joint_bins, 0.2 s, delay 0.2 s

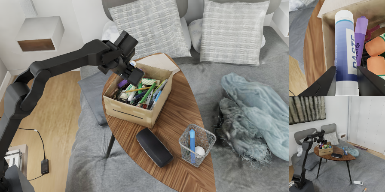R joints 10 131 123 -48 -23 -6, 551 165 145, 44 48 -76, 46 -85 -26, 17. Camera 243 -529 799, 34 59 -73, 86 -51 -1

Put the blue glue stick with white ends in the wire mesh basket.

127 126 130 127 128 138 32
